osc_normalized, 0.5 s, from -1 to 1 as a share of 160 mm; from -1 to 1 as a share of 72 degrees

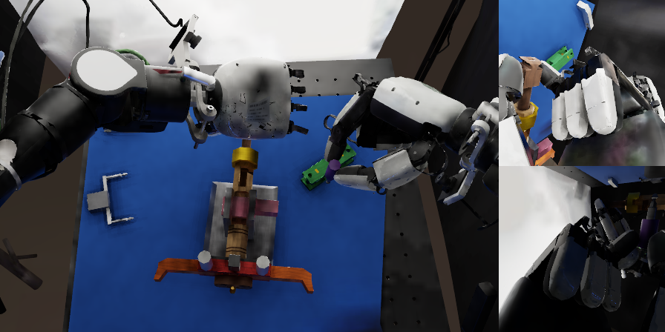R 449 -93 141, -32 94 -16, -95 -33 -3, 10, tips 47 91 64, 49 54 69, 27 75 4, 40 74 -11, 54 71 -26. L 546 11 95, -6 -6 -100, -4 -100 6, 16, tips 31 -95 69, 28 -55 72, 13 -73 13, 26 -76 -3, 41 -77 -15. Camera 174 17 684, 46 -1 -89, -2 -100 0

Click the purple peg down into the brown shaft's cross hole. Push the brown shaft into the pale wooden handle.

[0.000, 0.000, 0.000, 0.000, 0.000, 0.000, 1.00, 0.000, 0.000, 0.000, 0.000, 0.000, 0.000, 0.000, 0.000, 0.000, 0.000, 0.000, 0.000, 0.000, 0.000, 0.000, -0.073, 0.018, -0.002, 0.003, 0.005, 0.000, 0.82, 0.000, 0.000, 0.000, 0.000, 0.000, 0.000, 0.000, 0.000, 0.000, 0.000, 0.000, 0.000, 0.000, 0.000, 0.000]
